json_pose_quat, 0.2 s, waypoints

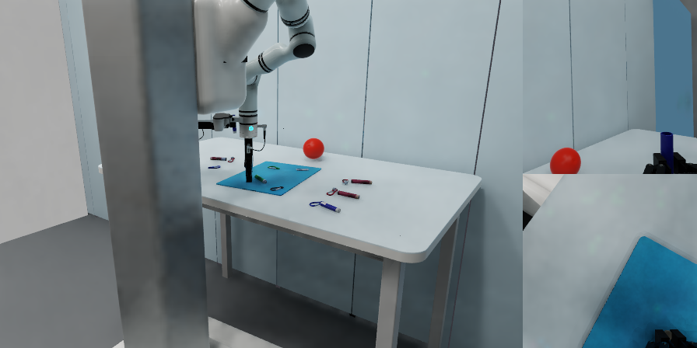R 208 21 13, 0 0 -100, 83 56 0, 8. L 264 132 172, 62 -78 0, -78 -62 0, 12. Camera -765 -737 390, 78 57 -28, 59 -81 -1
{"right": {"position": [0.208, 0.021, 0.013], "rotation": [0.001, -0.469, -0.883, -0.002], "gripper": 0.008}, "left": {"position": [0.264, 0.132, 0.172], "rotation": [0.306, 0.638, -0.307, 0.636], "gripper": 0.012}}

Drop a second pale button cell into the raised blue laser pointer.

{"right": {"position": [0.209, 0.021, 0.028], "rotation": [0.000, -0.469, -0.883, -0.003], "gripper": 0.000}, "left": {"gripper": 0.000}}
